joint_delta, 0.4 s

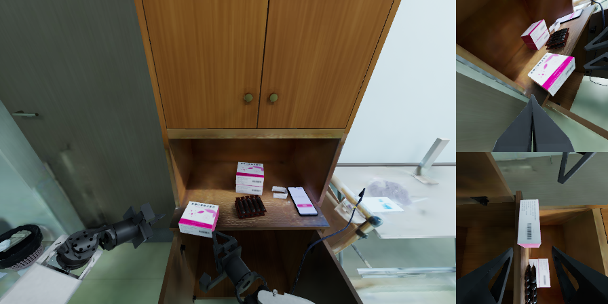R joints -18 -33 62 113 58 -28 2, 493 102 34, 81 59 -2, 5 -2 100, 69. L joints -14 46 9 -123 7 19 39, 524 278 116, 73 -55 -39, -68 -54 -51, 0. Torso joints -485. Base. Camera 151 62 582, 86 0 -51, 0 -100 0

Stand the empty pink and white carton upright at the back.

R501498507497518502485501 L484497521484497504492500 B500500500
